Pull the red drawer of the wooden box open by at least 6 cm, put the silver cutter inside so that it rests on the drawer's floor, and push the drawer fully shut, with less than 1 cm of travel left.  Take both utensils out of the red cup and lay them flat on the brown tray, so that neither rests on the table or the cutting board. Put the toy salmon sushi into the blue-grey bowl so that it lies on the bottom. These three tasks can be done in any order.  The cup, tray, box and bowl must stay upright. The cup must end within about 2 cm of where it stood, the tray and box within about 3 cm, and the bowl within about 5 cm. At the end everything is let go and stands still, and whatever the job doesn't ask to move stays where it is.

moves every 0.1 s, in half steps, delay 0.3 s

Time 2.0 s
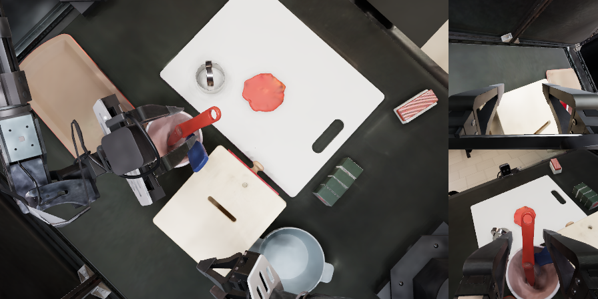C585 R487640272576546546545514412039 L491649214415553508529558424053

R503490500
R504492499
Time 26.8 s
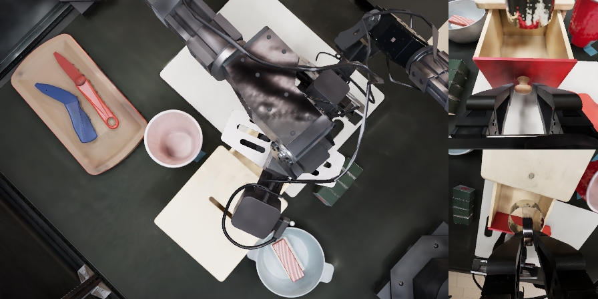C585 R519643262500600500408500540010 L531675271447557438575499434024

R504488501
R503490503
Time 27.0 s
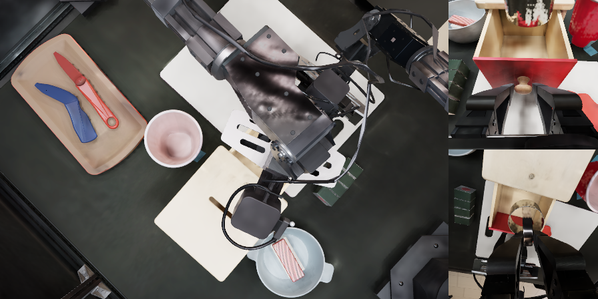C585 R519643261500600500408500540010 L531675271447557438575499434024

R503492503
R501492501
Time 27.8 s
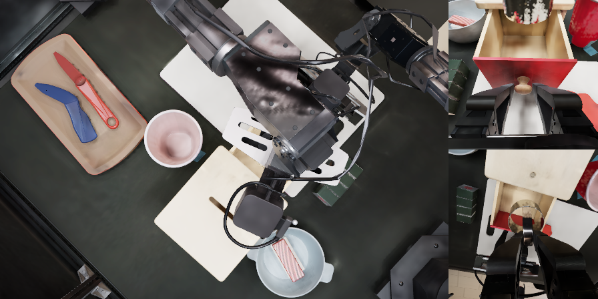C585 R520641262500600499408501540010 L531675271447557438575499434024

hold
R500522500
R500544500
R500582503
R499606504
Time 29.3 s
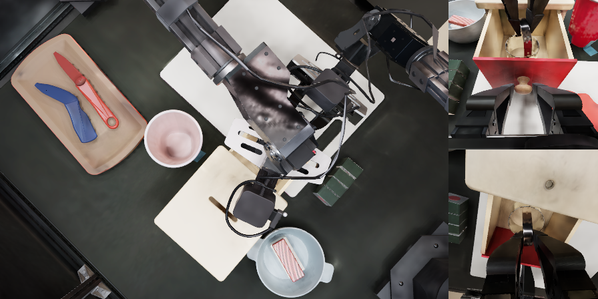C585 R521663261503600497408504540011 L531675271446557438575499434025

R491522503 L504504496
R493520501 L501504496
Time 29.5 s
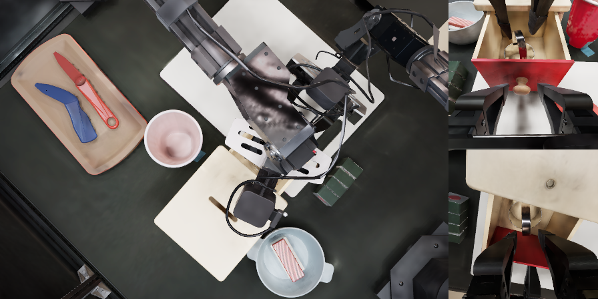C585 R521663261503600497408504540027 L530674271445557438574499433040

R497514500 L501504496
R497480500
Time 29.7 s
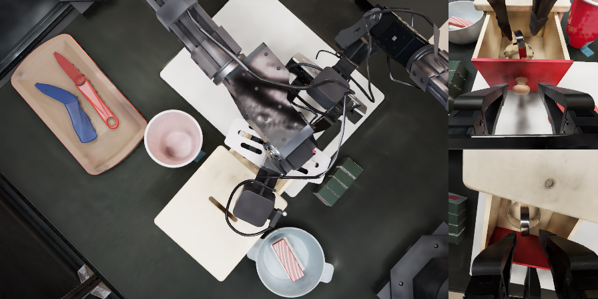C585 R521664262502600497408503540028 L530674271446557438575499433042

R499446499 L500502497
R479404515494500503500
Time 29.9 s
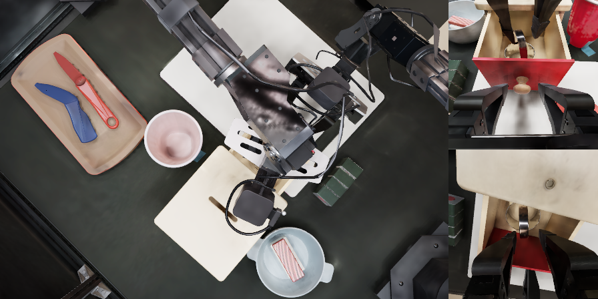C585 R520665262501600498408502540028 L531674271446557438575499434042

R461376532487500501500
R431374559477500503500
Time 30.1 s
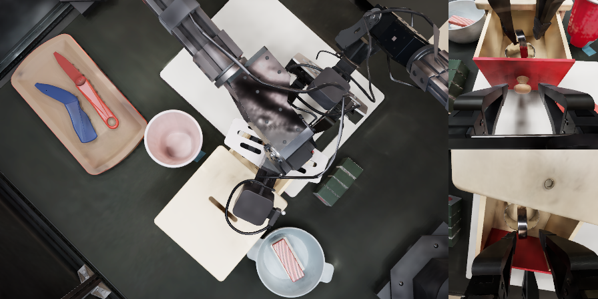C585 R520664263500600500408500540028 L531674271446557438575499434042

R415396582474500505500
R405416595473498507500 L490502490
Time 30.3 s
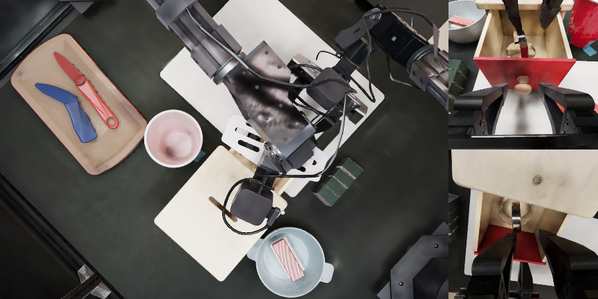C585 R517659264498600499408498540028 L531674271446557438575499434042

R401426596472498508500 L480502480
R418442577476498507500 L460502456500502500500
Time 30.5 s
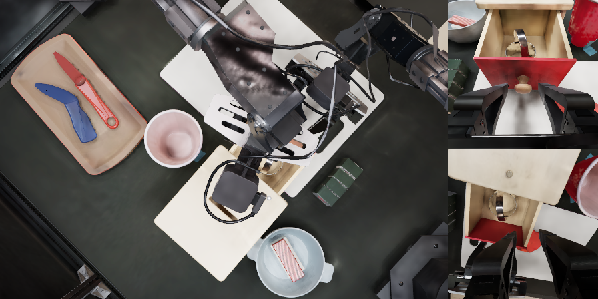C585 R508647271496600492409499541028 L531675271446557438575498434042

R438456560483498505500 L443498433
R467476532491498503500 L428492420
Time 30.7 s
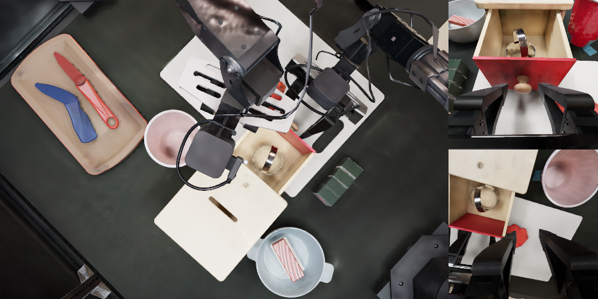C585 R500641279493598484409500541028 L530675271446557438575498434042

R487488515 L422490414
R497494506 L430490423
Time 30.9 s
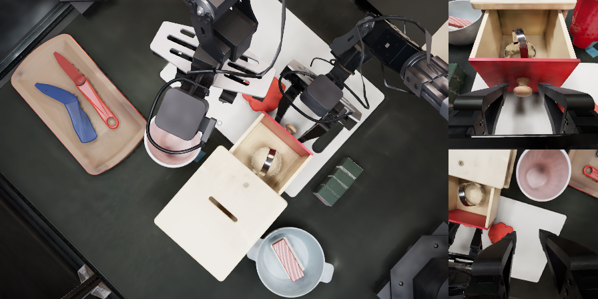C585 R495638284492598480409501540028 L528676268446557438574498433042

R501496504 L440488433
R503494503 L458488451
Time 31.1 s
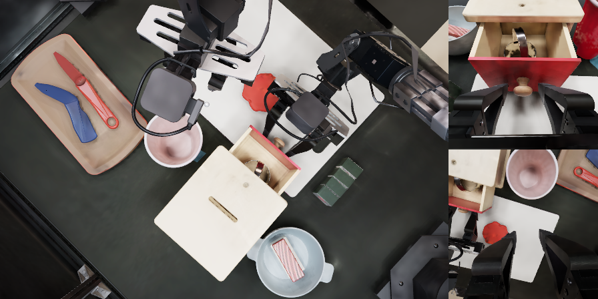C585 R492637286491597478408501540028 L520676259446557438575498434042

R503494503 L472488466
R501496501 L486490480
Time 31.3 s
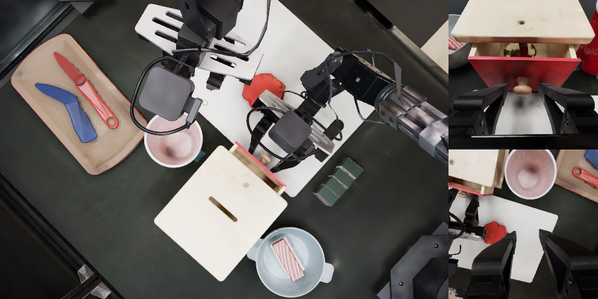C585 R492637287491597478408501540028 L515676253447557438575498434042

L492490489
L492490489
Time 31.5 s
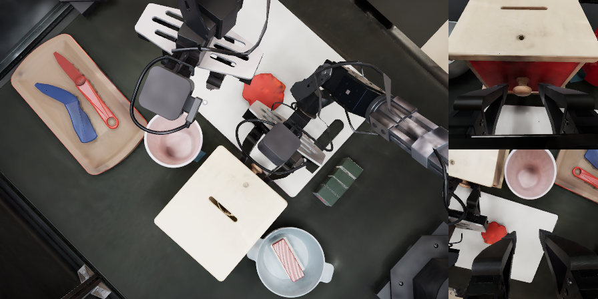C585 R492636287491597477408501540028 L512676251446557438575499434042

L493490487
L504482501
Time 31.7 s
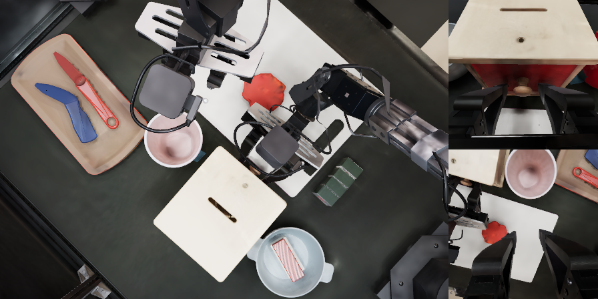C585 R492636287491597477408501540028 L512676251446558439575499433042

L517474514
L538464542
L554454564
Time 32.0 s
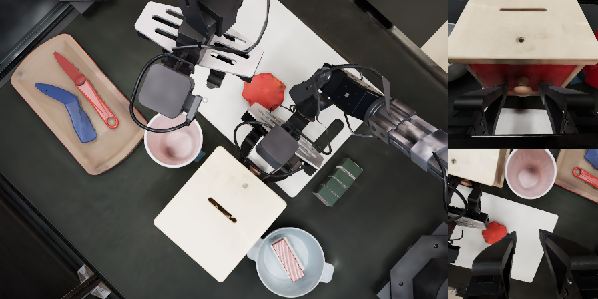C585 R492636287491597477408501540028 L512676251446557439574499433042

L554458570
L545464557
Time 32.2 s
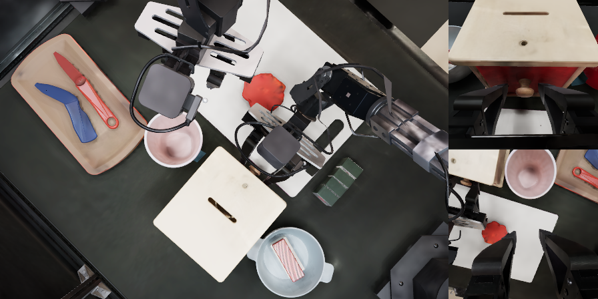C585 R492636287491597477408501540028 L514674251447557437576498435042

L525478534
L511486517
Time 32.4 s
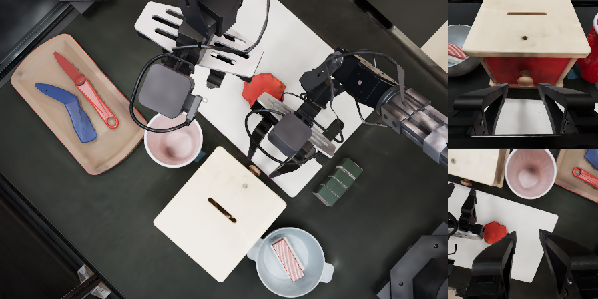C585 R492636287491597477408501540028 L519671257447557437575498434042

L506490511
L504492510
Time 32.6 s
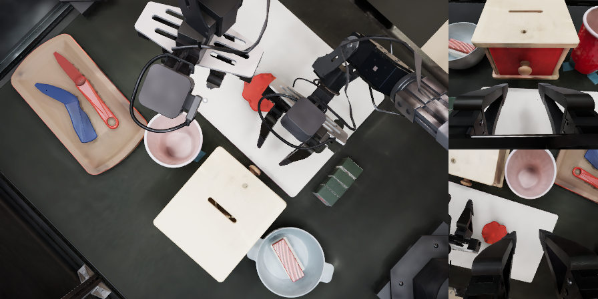C585 R492636287491597477408501540028 L521669260447557437575498434042

L504492510
L504492510
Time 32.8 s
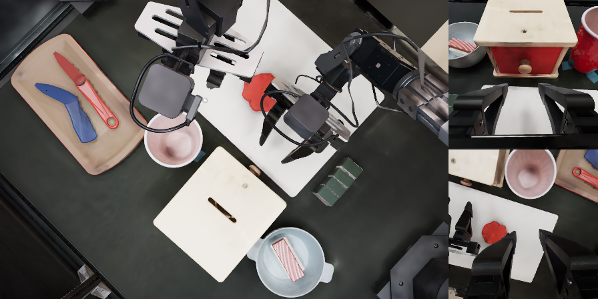C585 R492636287491597477408501540028 L522669260447557437575498434042

L503492509
L504496507
L503496503
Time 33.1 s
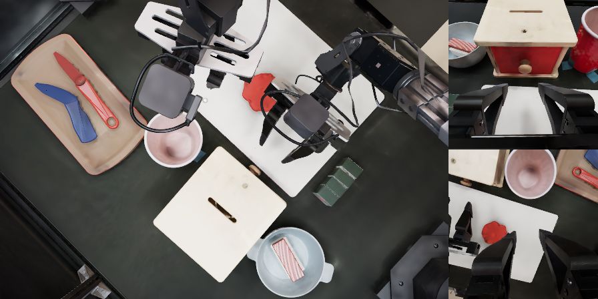C585 R492636287491597477408501540028 L522669260447557437575498434042

hold
hold
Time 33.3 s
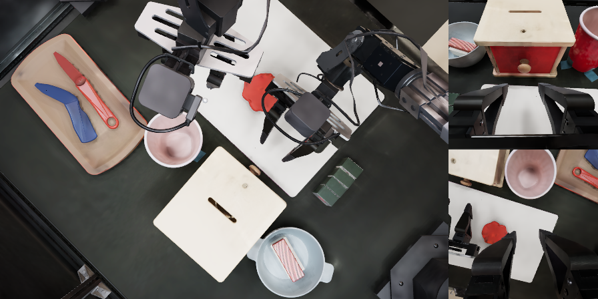C585 R492636287491597477408501540028 L522668261446557438575498434042

hold
hold
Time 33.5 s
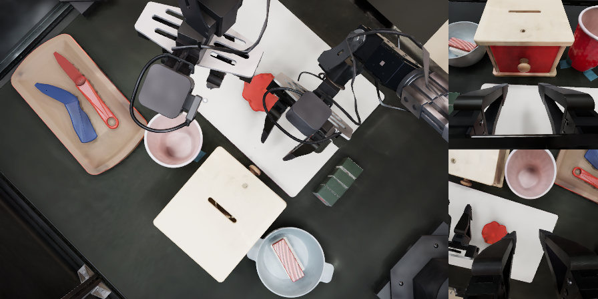C585 R492636287491597477408501540028 L522668261446557438575499434042

hold
hold
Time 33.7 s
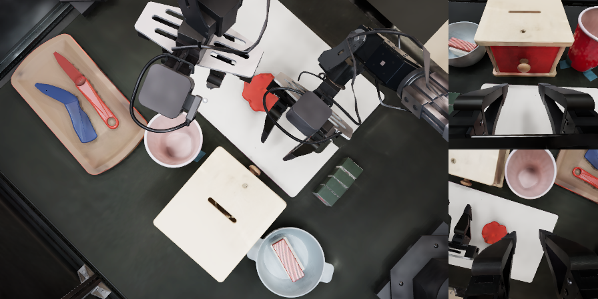C585 R492636287491597477408501540028 L522668261446557438575499434042

hold
hold
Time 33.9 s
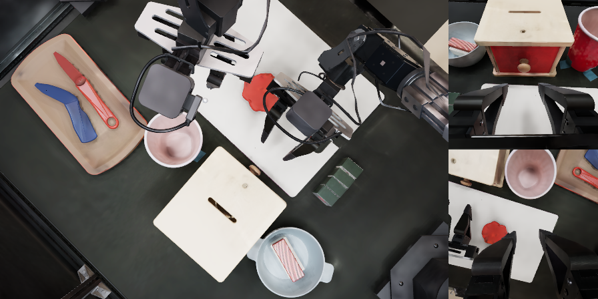C585 R492636287491597477408501540028 L522668261446557438575499434042

hold
hold
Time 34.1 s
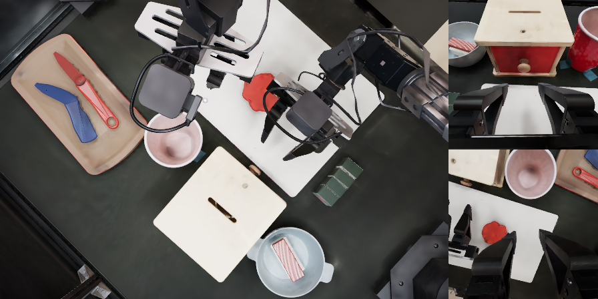C585 R492636287491597477408501540028 L522668261446557438575499434042

hold
hold
